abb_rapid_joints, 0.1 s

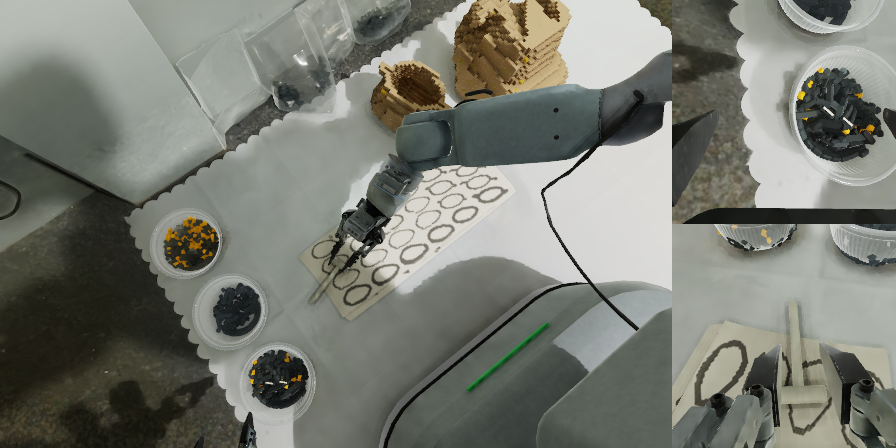R joints -33 75 -43 47 10 20 -49, 311 112 55, -22 79 -57, 96 27 0, 27. L joints 78 -5 34 -91 -88 -21 14, 201 425 122, 50 -33 -80, -14 -94 30, 101. Camera 244 164 790, 18 -13 -97, -60 -80 0
T_ROB_R: MoveAbsJ [-32.6,75.3,-43.0,47.1,10.2,19.9,-49.2], vmax, fine, tool0;
T_ROB_R: g_MoveTo 26.7;
T_ROB_L: MoveAbsJ [77.7,-4.9,34.1,-90.9,-88.2,-21.4,14.1], vmax, fine, tool0;
T_ROB_L: g_MoveTo 101.2;

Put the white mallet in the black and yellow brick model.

T_ROB_R: MoveAbsJ [-32.8,79.1,-43.6,40.2,9.5,23.2,-48.5], vmax, fine, tool0;
T_ROB_R: g_MoveTo 25.5;
T_ROB_L: g_MoveTo 101.4;
